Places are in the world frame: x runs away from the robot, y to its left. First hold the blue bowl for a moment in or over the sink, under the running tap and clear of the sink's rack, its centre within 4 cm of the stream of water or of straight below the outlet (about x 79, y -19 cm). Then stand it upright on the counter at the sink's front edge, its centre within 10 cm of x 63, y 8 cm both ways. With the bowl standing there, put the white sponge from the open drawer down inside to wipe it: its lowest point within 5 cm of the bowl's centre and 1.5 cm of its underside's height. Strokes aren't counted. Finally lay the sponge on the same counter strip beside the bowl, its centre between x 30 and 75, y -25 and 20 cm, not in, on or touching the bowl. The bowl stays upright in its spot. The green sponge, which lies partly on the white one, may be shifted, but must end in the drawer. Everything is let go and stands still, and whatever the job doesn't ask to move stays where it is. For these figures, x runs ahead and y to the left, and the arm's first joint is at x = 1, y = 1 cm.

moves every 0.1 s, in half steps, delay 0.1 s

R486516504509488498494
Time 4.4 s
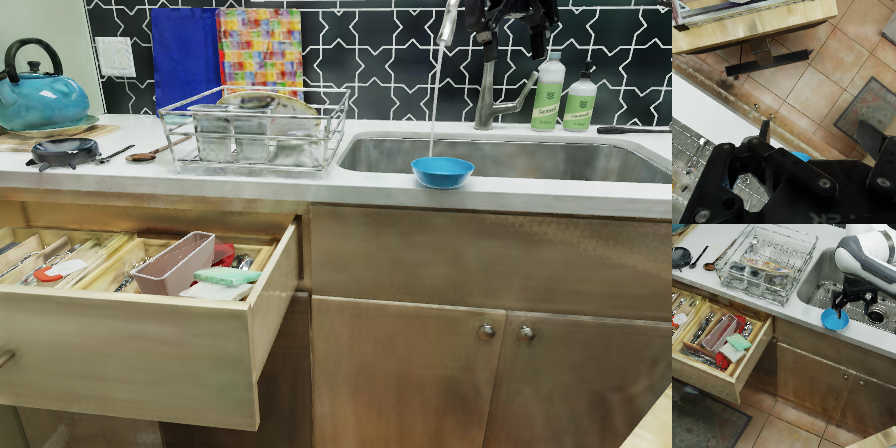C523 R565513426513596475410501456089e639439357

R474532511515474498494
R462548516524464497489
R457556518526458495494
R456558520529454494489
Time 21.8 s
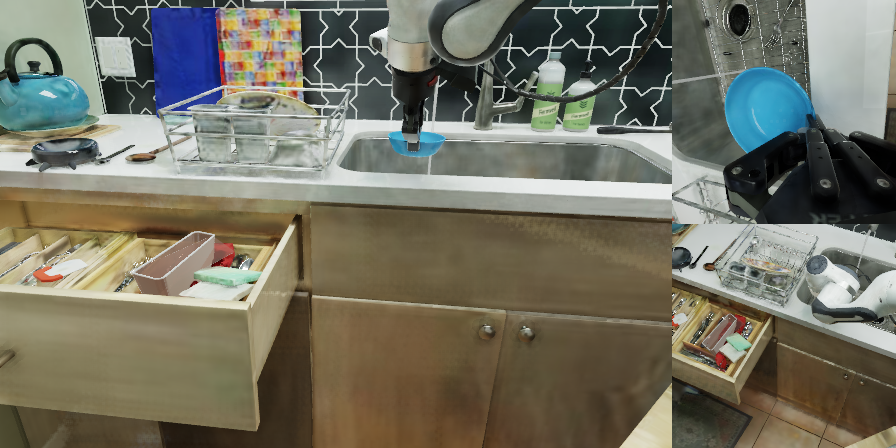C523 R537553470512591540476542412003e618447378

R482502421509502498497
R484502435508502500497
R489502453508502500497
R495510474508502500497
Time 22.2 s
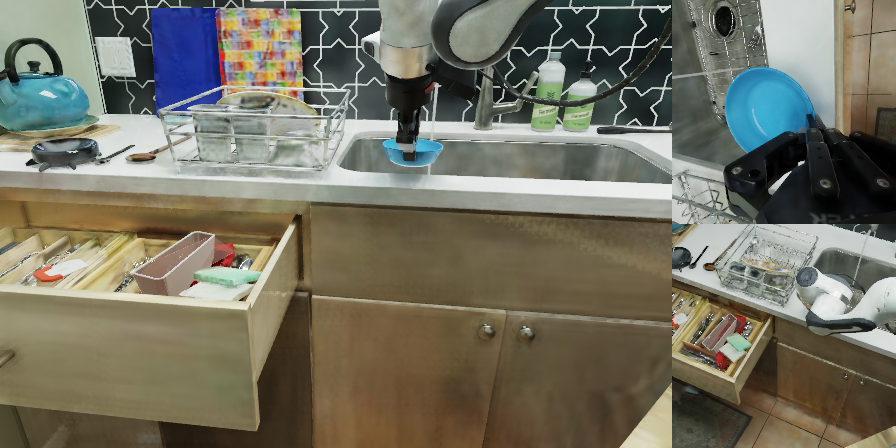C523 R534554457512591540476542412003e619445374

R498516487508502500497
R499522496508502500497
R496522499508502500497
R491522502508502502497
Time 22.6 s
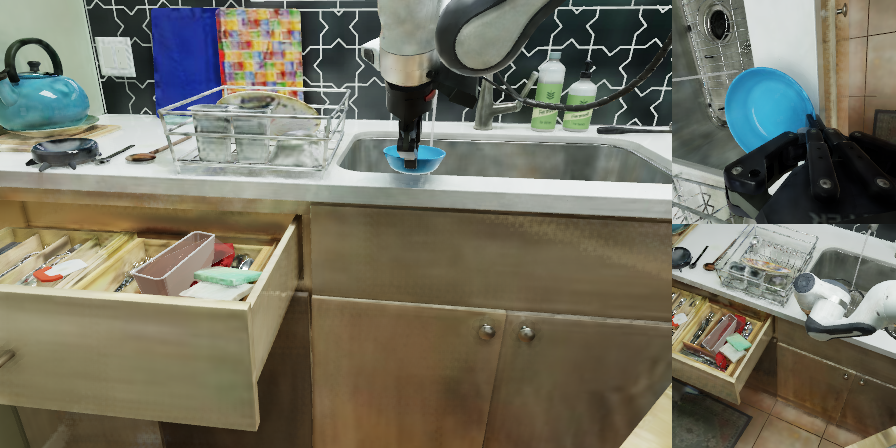C523 R535556454513591540476542413003e619445373

R488522505508500502497
R485524508507500504497
R483526509507500504497
R480524511507498504497
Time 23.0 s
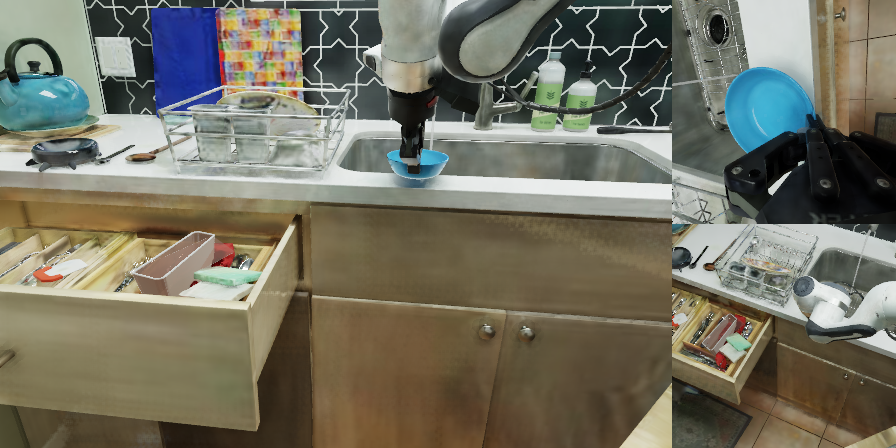C523 R536558453515590540476543413003e619445373

R478518510507498506497
R478514510507498506497
R478510510508498507535
R478510510508498507535
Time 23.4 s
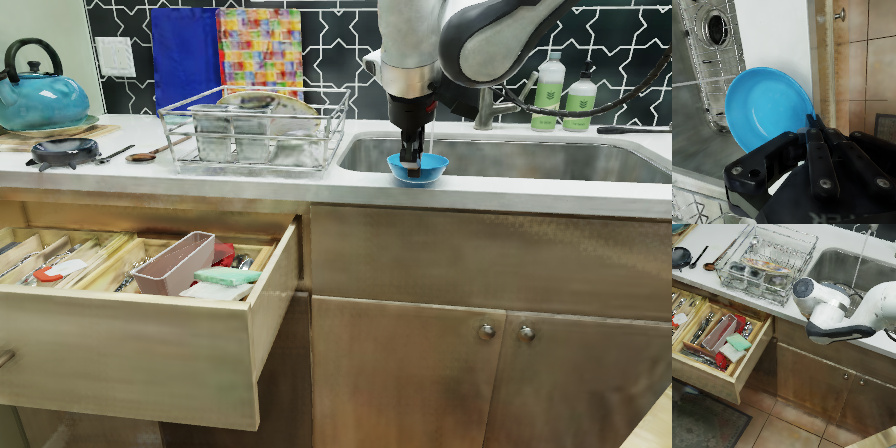C523 R536560453515590540476543413004e619446374

R478510510507498506532
R481510509507498506523
R481510509507498506514
R481510509507498506505
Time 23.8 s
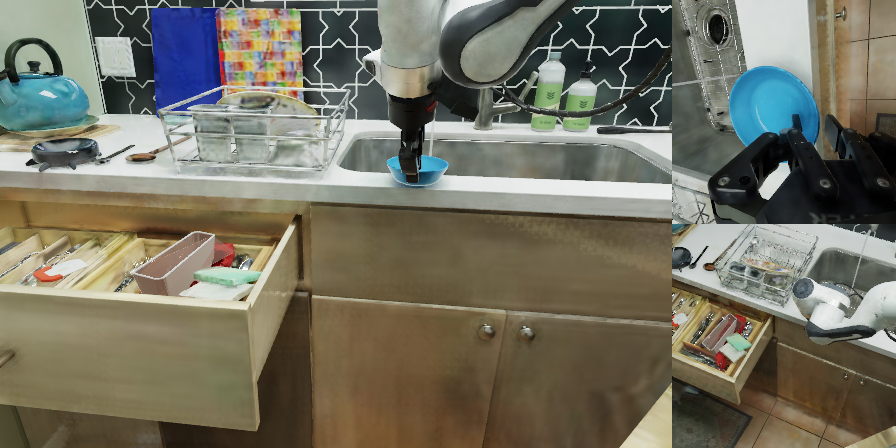C523 R536560453515590541476543413035e619446374

R481510509507498506500
R481510509507498506500
R483510507505500504500
R488508505
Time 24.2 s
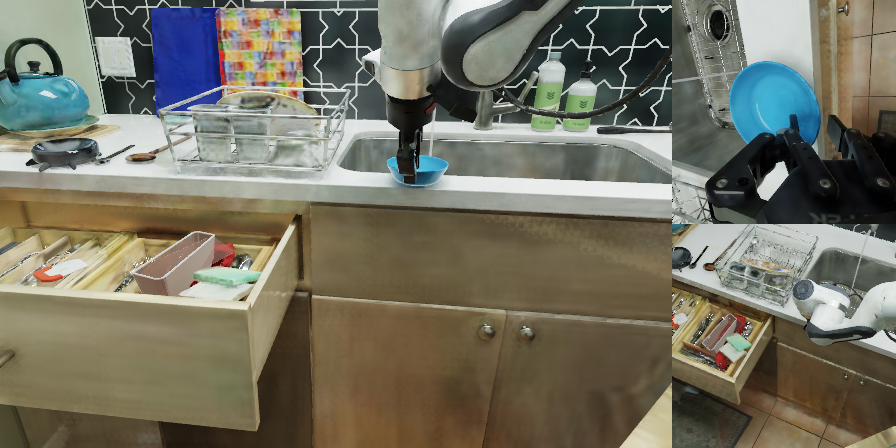C523 R534560454513589543476545414037e618446374

R493506504
R493500504
R494498505
R494498505
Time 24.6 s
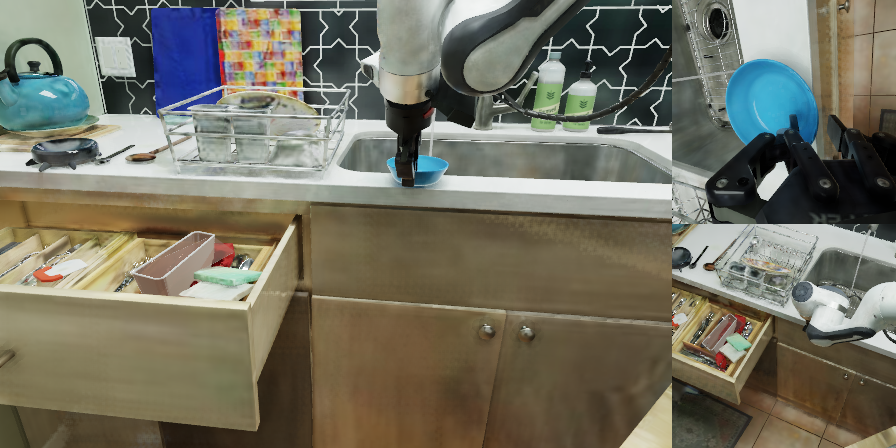C523 R534561454513589543475545414037e618446374

R494498505
R494498505
R494498505
R494498505
R494498505
R494498505
R494498505
R497500503
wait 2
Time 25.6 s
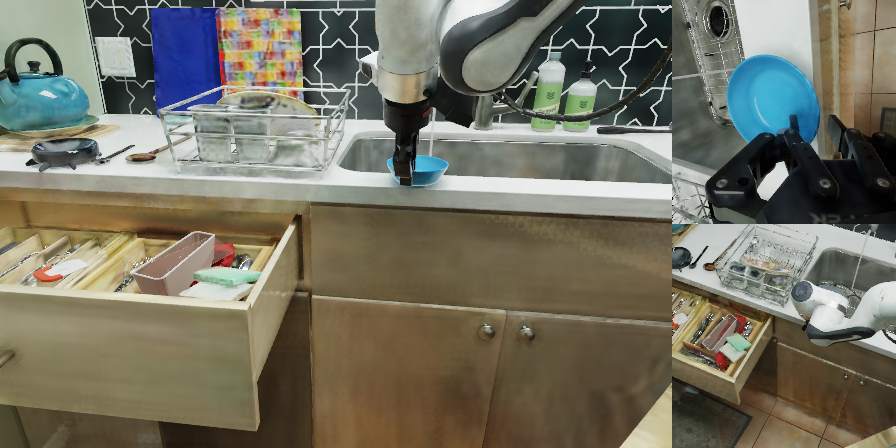C523 R533561454513589543475545414037e617446375

hold
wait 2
R494458479
R484418457
R463418441495502503509
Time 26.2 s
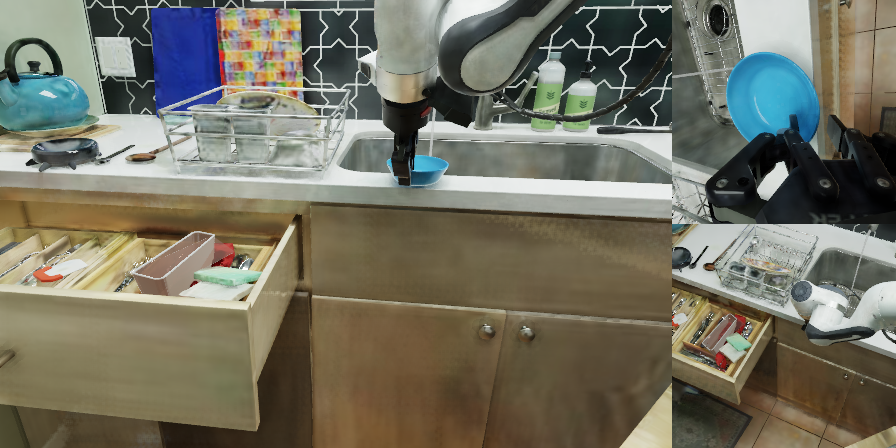C523 R532560454512589544476546414037e617446374

R449432428489506503509
R439456425482508503507
R458480444483506501500
R452498450483506501508
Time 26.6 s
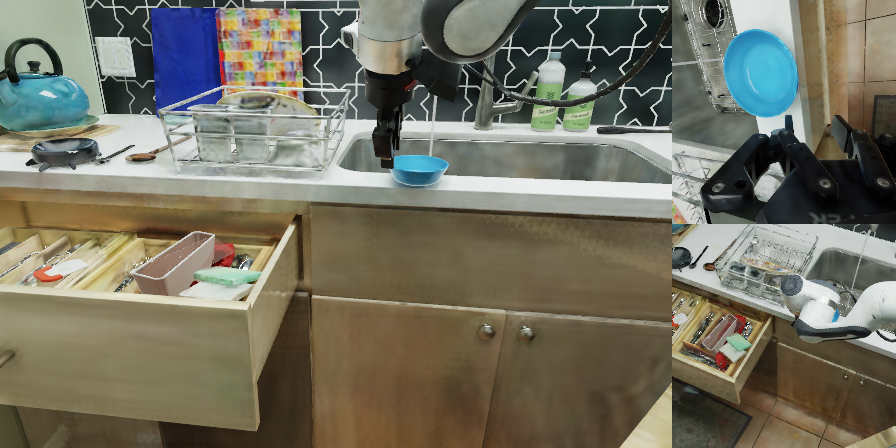C523 R523550446510590542472543414046e618445372

R443514454480508502508
R428520447478510504507
R439518454480508502500
R433518453481508501509
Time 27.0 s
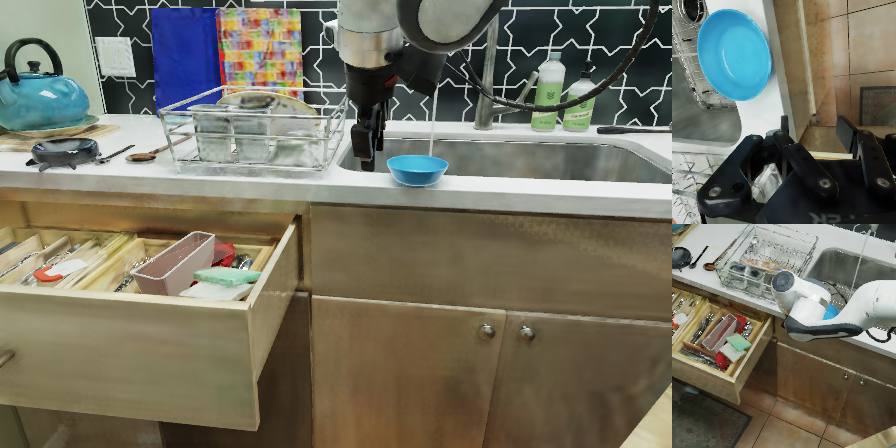C523 R515550440507593536469537412054e614447373

R430516450479510502509
R419516444478510504509
R433514451480508502500
R431514450480508502509
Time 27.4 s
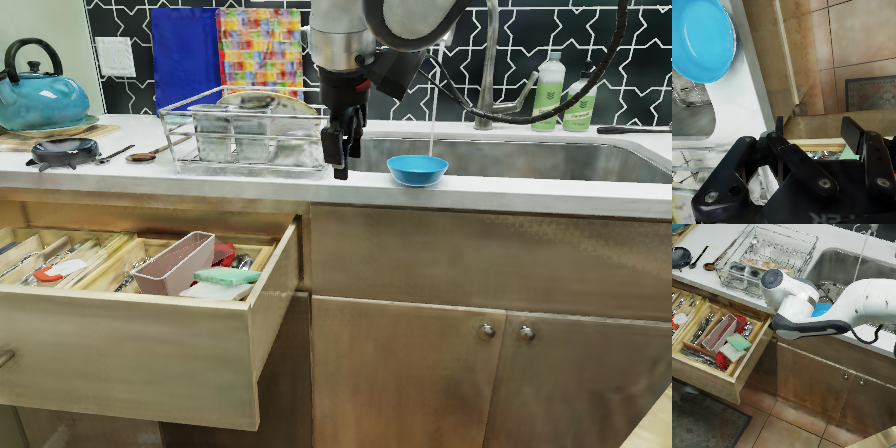C523 R504553435505595530465530411064e608451377

R428516447479510502509
R419516442476510503507
R435514451481508501500
R431518452479508502511
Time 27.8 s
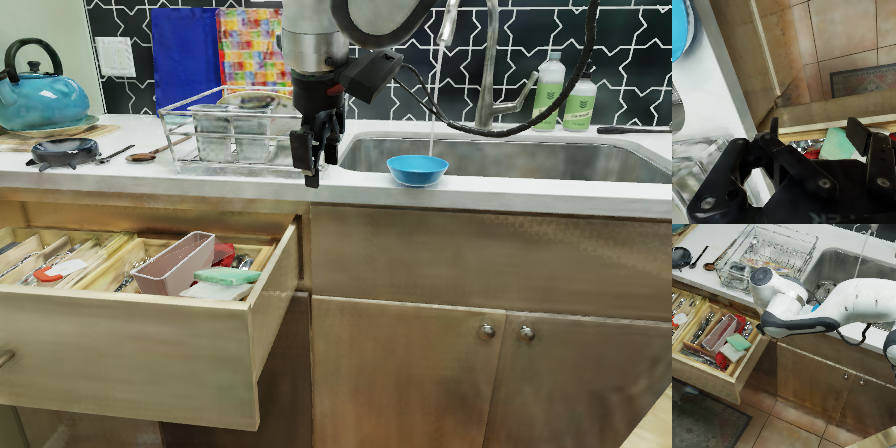C523 R494555430503597523461523411073e602455379

R428522449478510504511
R419524444475510505509
R433520451479508502500
R433526451479506502505
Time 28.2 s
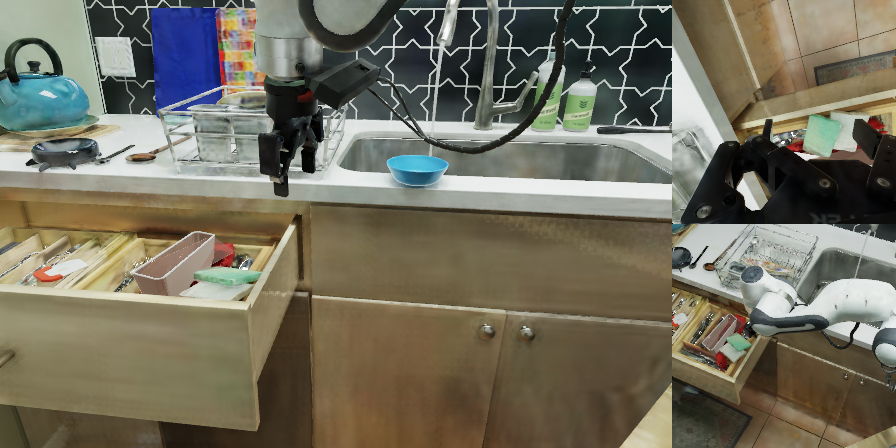C523 R484558425500599516457515411083e596461382

R429532451480506502505
R420538447480506502505
R437532454483506501500
R440546457485504500500
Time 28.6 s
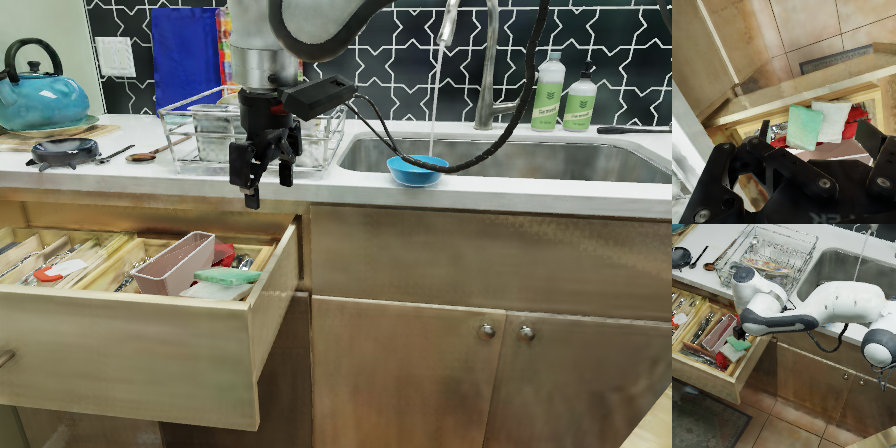C523 R473563420497600509454507411088e589468384

R443556462488504498500
R442564464488502498500
R452554467490502497500
R460550473490502497500
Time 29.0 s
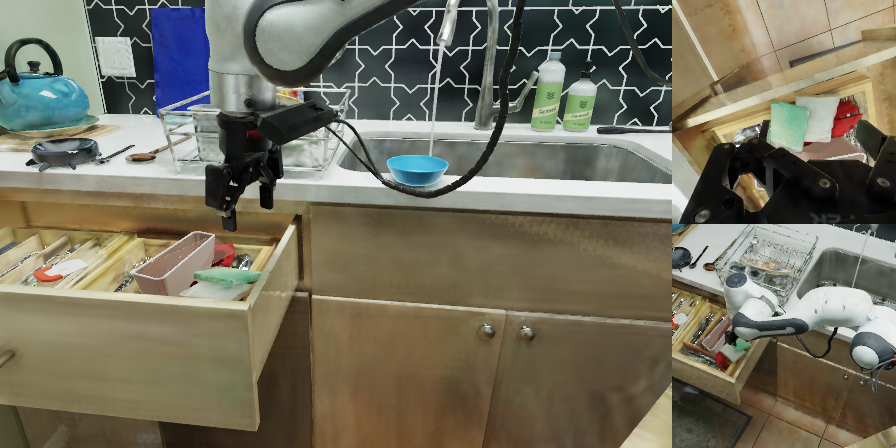C523 R467571417497600506453504412088e584475386

R466544479492502498500
R472538483494500498500
R478532483
R480526484
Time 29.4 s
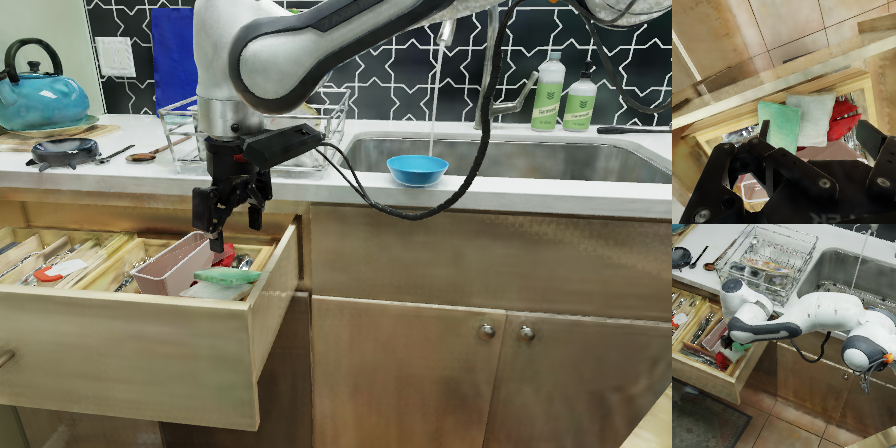C523 R462578416497600504452501412088e579483387

R482520484496500499500
R484516485
R484516485
R486516483
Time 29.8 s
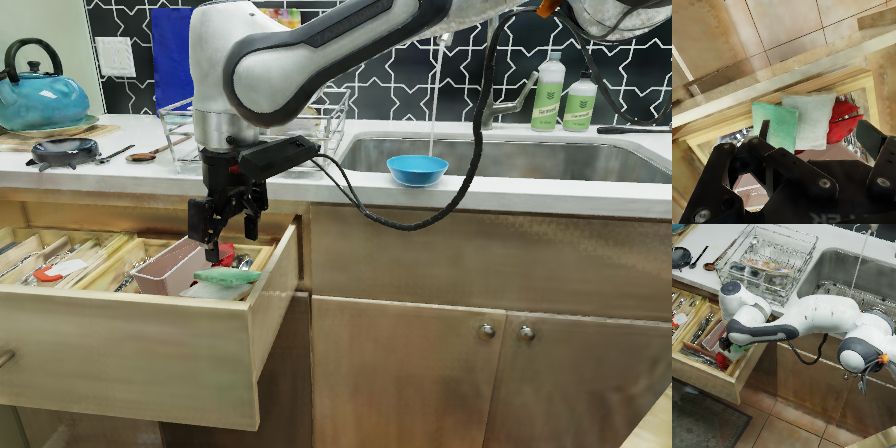C523 R461582415497600502452501412088e577486387

R484516483
R488512484
R490506484
R491500487
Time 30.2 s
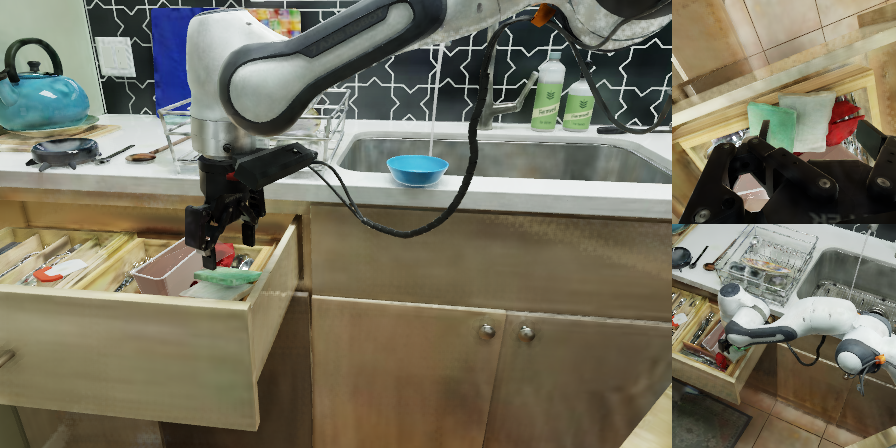C523 R460584415497600502452500413088e576488387

R493498488
R494496486
R496498486
R496498484
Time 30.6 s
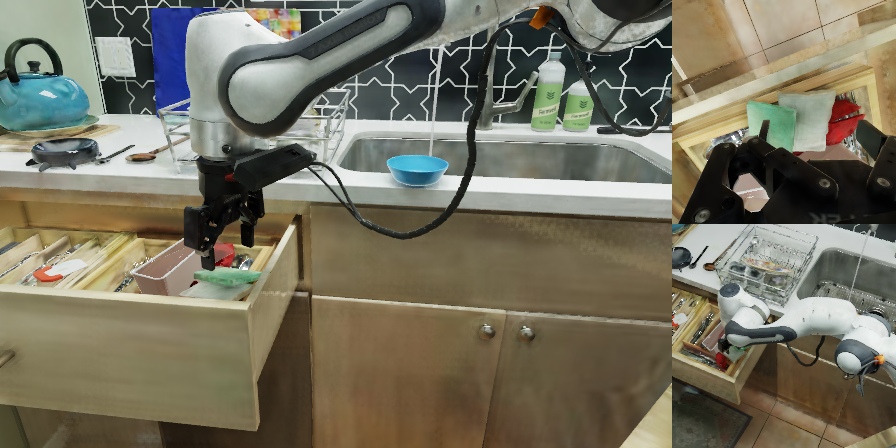C523 R459584415496600502451500413088e576489387

R496498484
R496498486
R496498486
R498498487
R498498485
R498498485
R498498485
R498498485
R498498485
R498498485
R500498487
R502498494
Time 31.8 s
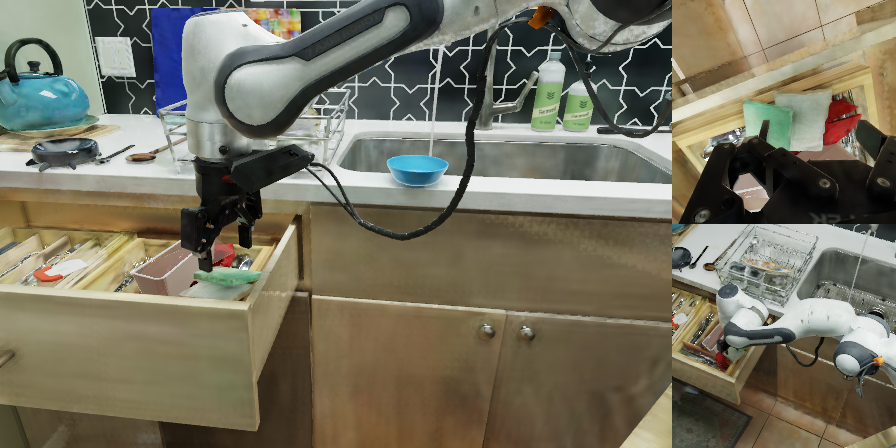C523 R458584413496600502452500413088e575489386

hold
R503500503
R503500503
hold
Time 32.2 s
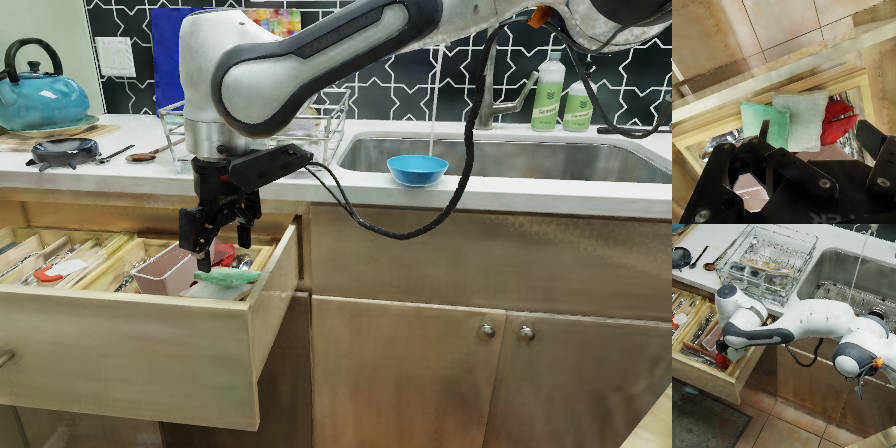C523 R458584413497600502451500413088e575490385

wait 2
R504514501498498499500
R506528502497498497500
R508542502495500494500
R508550502495500494500
R508546502
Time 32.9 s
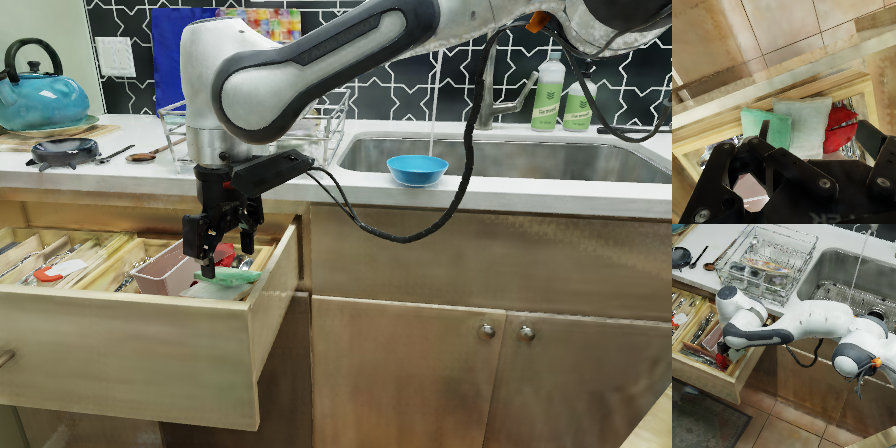C523 R460589413500600500452500412088e574491386

R508538500
R511530497
R511524497
R509524497
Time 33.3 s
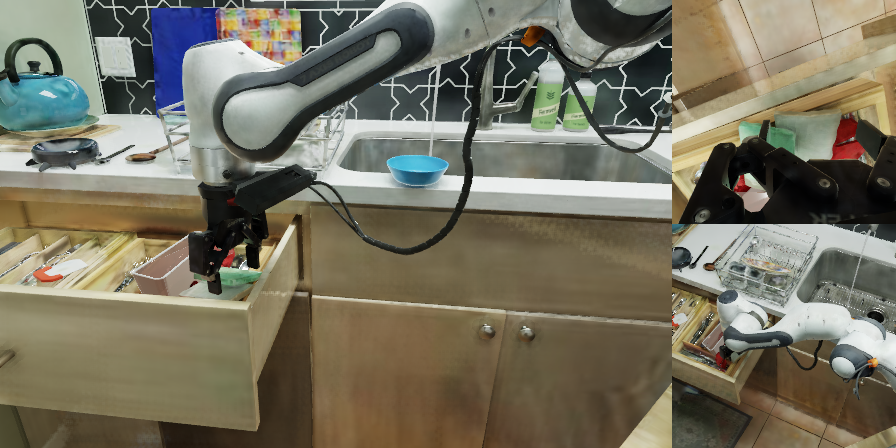C523 R461594413502600499452500412088e574494386

R509528498
R506530500
R504530499
R502524501
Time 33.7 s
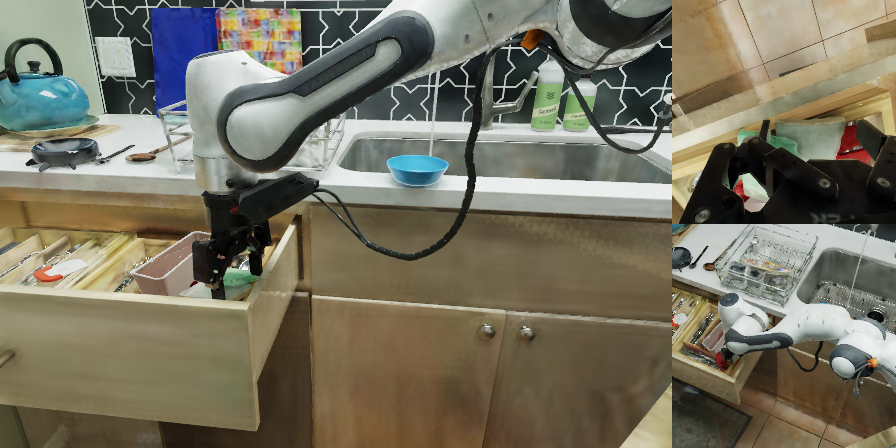C523 R463597412502600499452500412088e573495386

R500522500
R499520502
R499520502
R494518505
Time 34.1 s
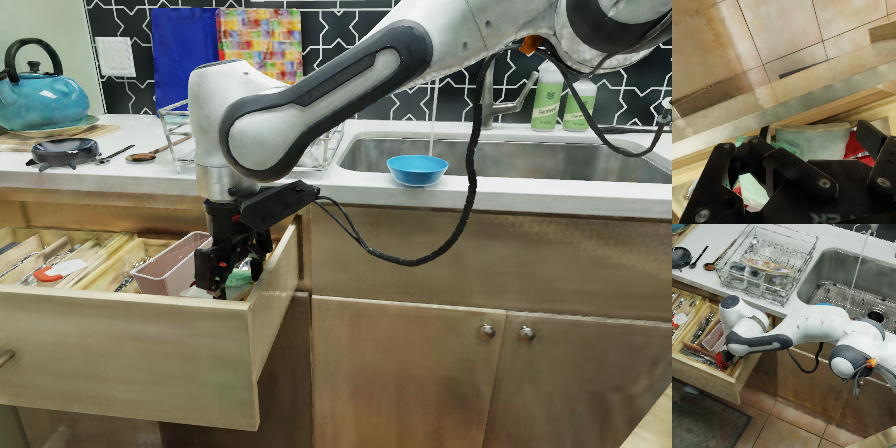C523 R463600412502600499452500412088e573496387

R489516507
R488512507
R488508507503500505500
R486506506503498505500
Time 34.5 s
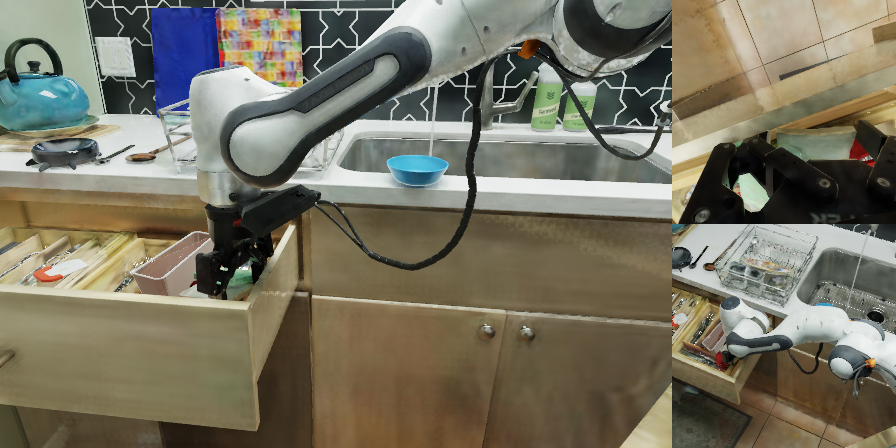C523 R463602413503600499451500413088e573497387

R488504505503498505500
R488504505503498505500
R489504503
R489502503
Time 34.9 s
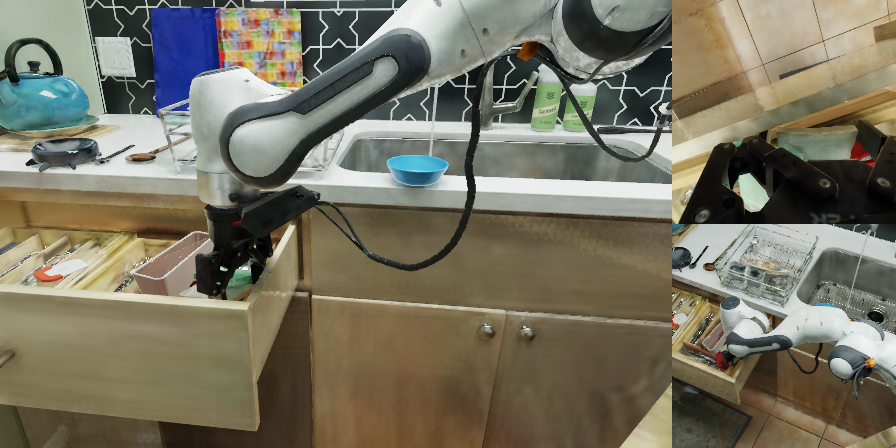C523 R463602413502600499452500412088e573497387

R489502503
R489502503
R489504503
R491504503
R491504503
R491504503
R491502503
R491502503
R491502502
R491502502
R493504502
R495504503
R495502503
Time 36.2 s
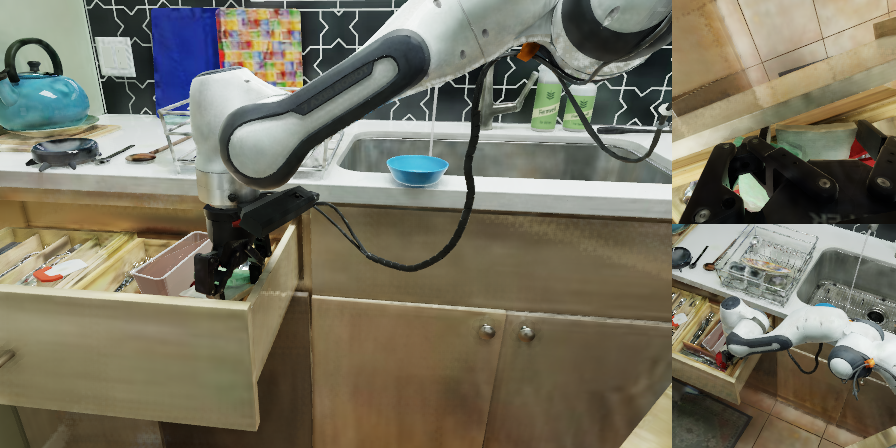C523 R462602413501600499452500412088e573497387

R495502503
R495502503
R495502503
R495502503
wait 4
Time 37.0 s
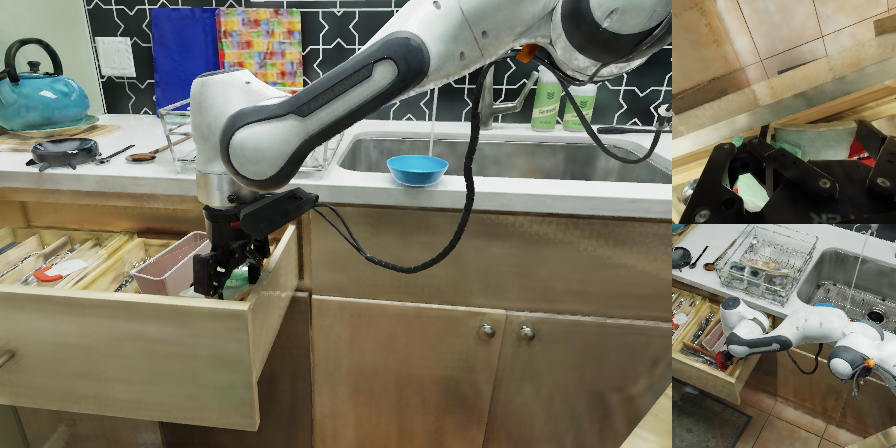C523 R461602413500600499452499412088e573498387

hold
R501500502502500501460
R502500501500500500460
R502500501500502500463
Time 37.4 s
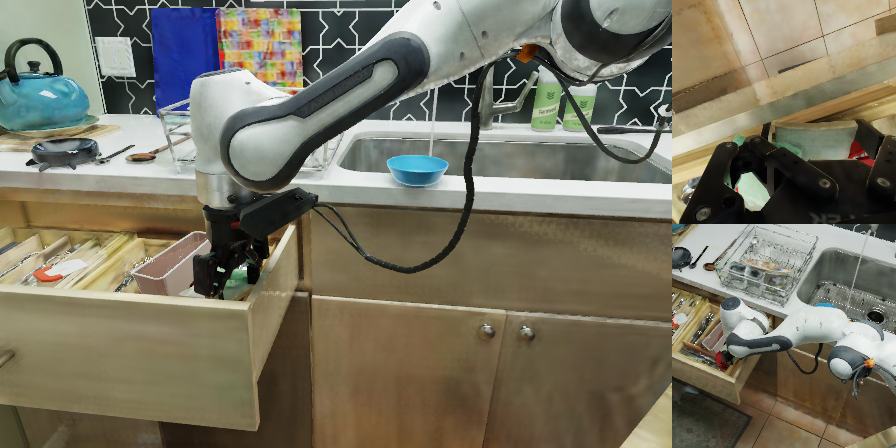C523 R461602413500600500452500412076e573498387

R504500499500502500473
R504500499500502500476
R504500499500502500476
R504500499500502500476
R504500499
R504500499
R507500498
R507500498
R507500498
R507500498
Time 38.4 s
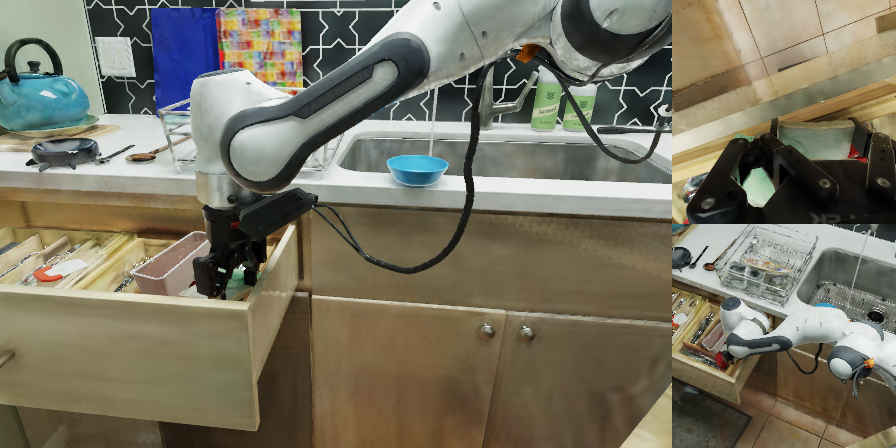C523 R461602413499600500452500412073e573498387

R507500498
R507500498
R507498498
R507498498
R506496500
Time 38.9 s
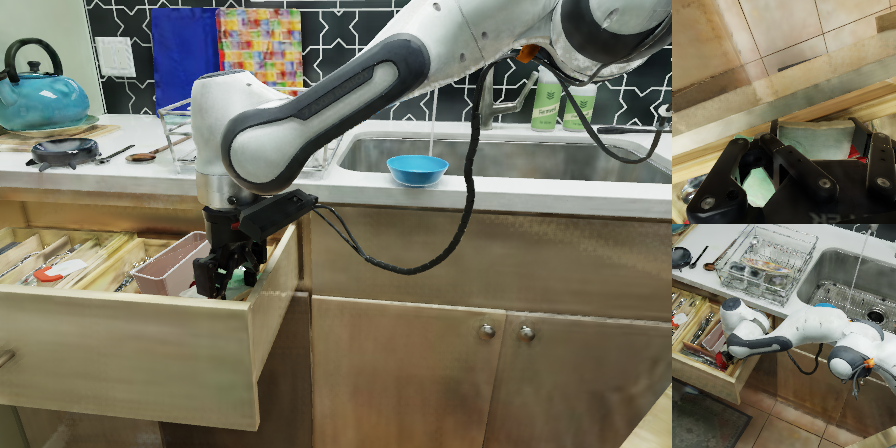C523 R461603413499600500452500412073e573498387

R506496500
R506496500
R506498500
R506498500
R504498499
R504496499
R511496499499494498490
R515496498499488498490
R520490498499480498490
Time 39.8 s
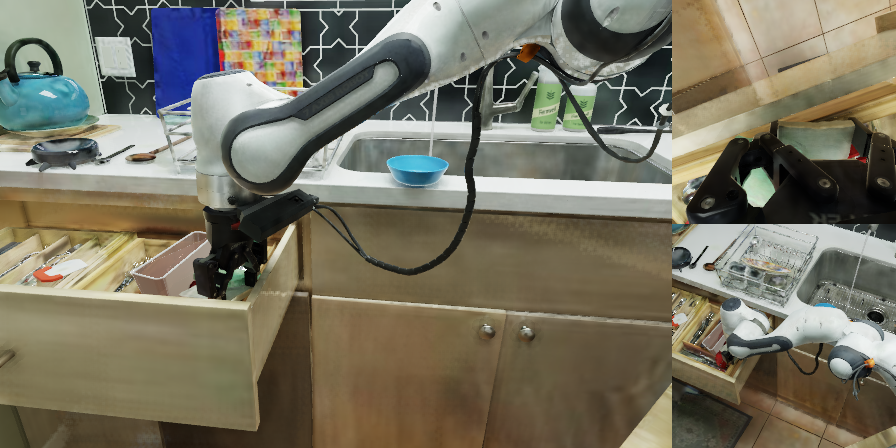C523 R461603413499600500452500412073e573497387

R522486496499472498490
R523476492498464499490
R522468490498458499490
R517450484498464499490
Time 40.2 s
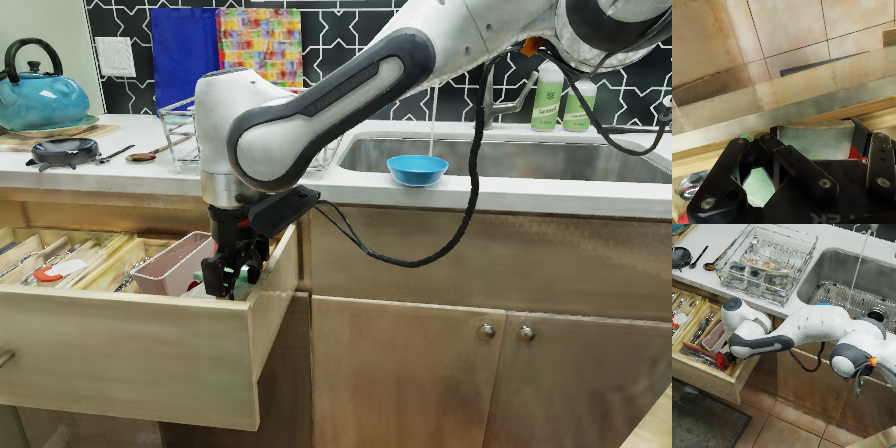C523 R463602414500600501462501408073e574495387

R511436478498470501490
R507416477498476501490
R507402477498478499490
R513376485499480498490
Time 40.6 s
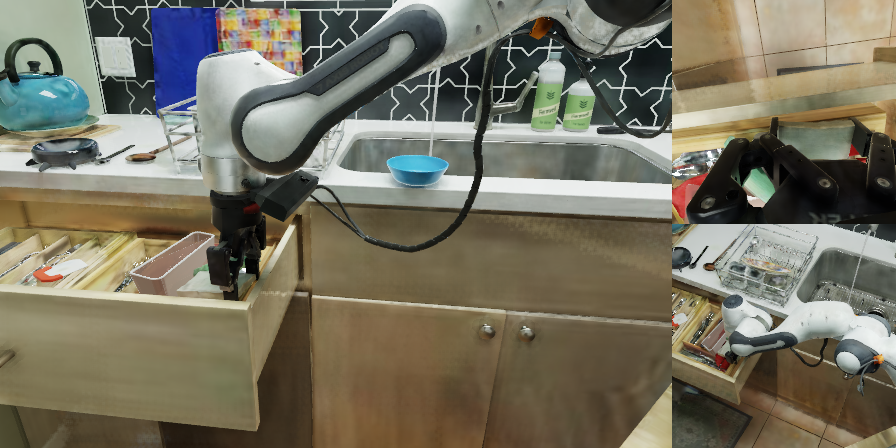C523 R464595411499600500474500404073e576489387

R520354489497482495490
R537344503498484493490
R551342511498486493490
R575356527503492484490
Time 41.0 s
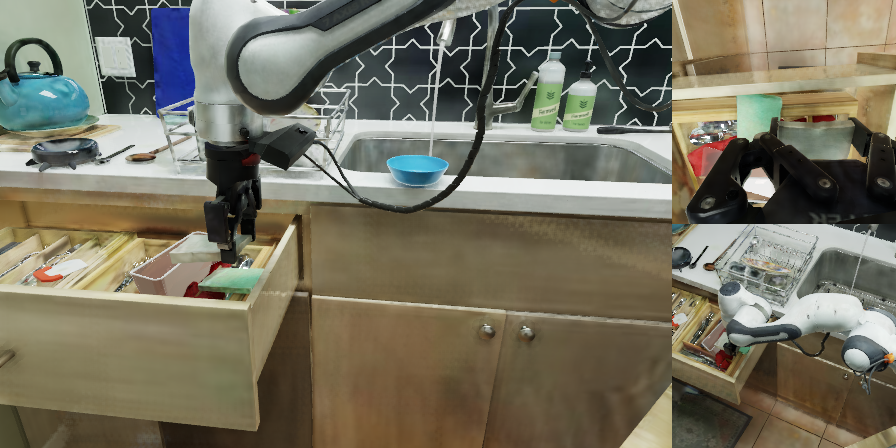C523 R466573412500600503480503402073e581479386

R595372537507496475490
R612392544512500468490
R617404554517500465490
R619412561519502466490
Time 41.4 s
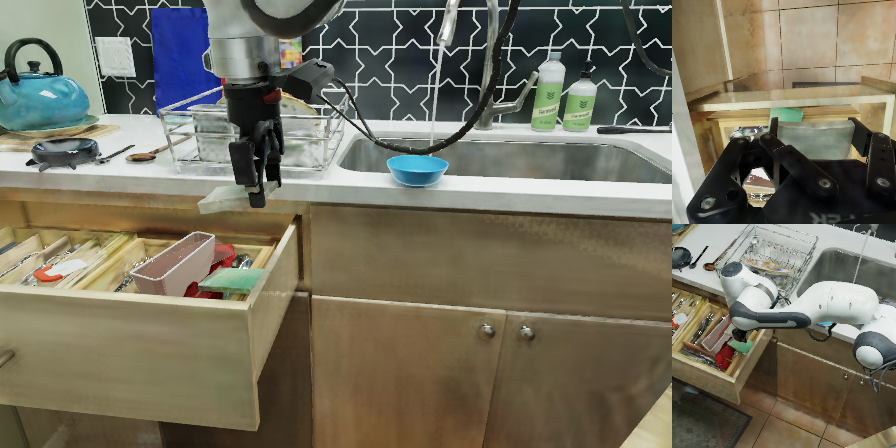C523 R477557418510599508480510403073e586471384

R621414563519502466490
R610424556517502470490
R600432549515500471490
R592440540514500475490
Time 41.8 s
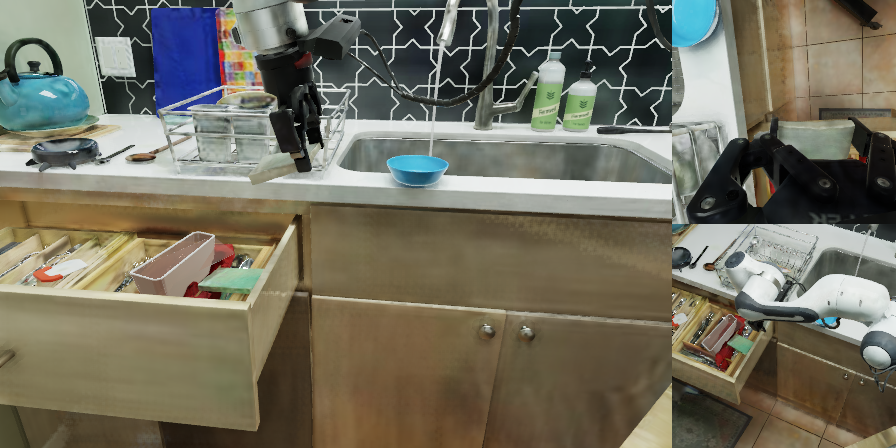C523 R494546429526595517478523405073e590466382

R566458524508498480490
R566464524508496481490
R572464526508496480490
R584462534509498478490
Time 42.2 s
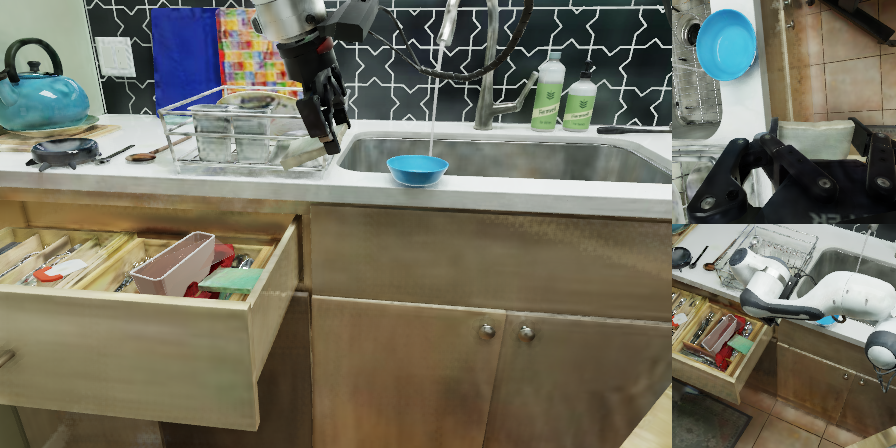C523 R504541435535591522478531407073e593463381

R566466522505498483490
R568468523505498485490
R574470524505496483490
R586472532506496481490
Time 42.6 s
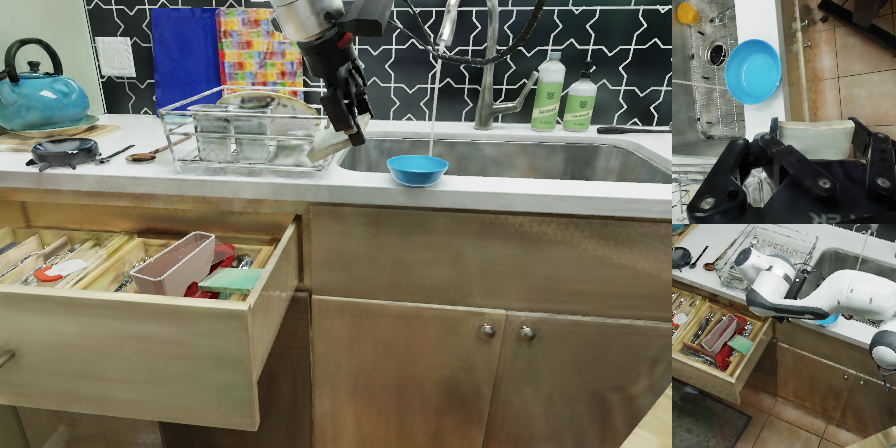C523 R514538440542587526479538410073e596460380

R570476523503496484490
R572478524502498486490
R579480524505498485490
R588482528505498483490
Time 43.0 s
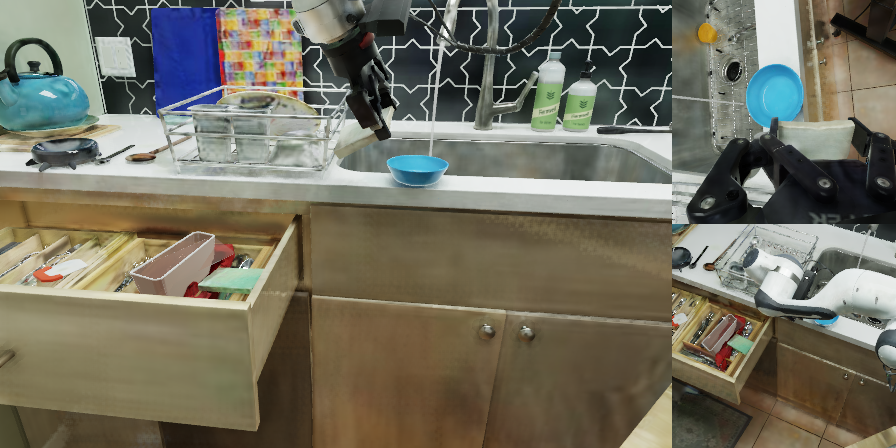C523 R525537445548583529480543412073e600457380

R570484519502496486490
R569486521502496486490
R572486524504496487490
R577486529507496485490
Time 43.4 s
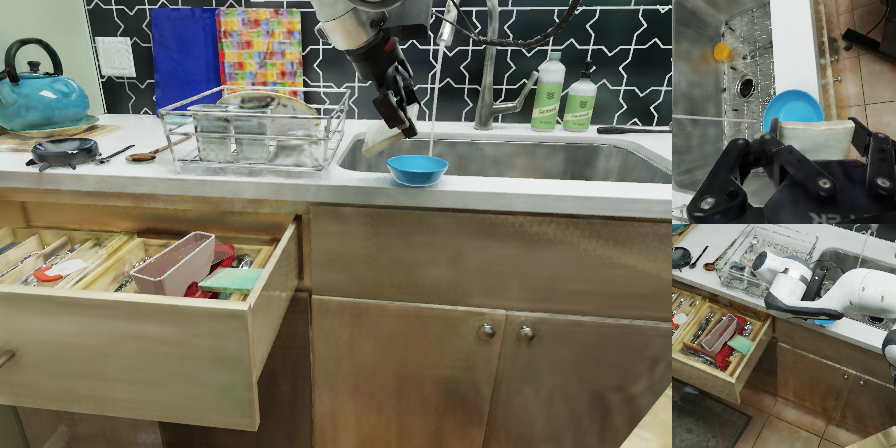C523 R536536450554578531482547414073e604454379

R562488523503496489490
R552488520503496490490
R541488517502496494490
R535488517502494494490
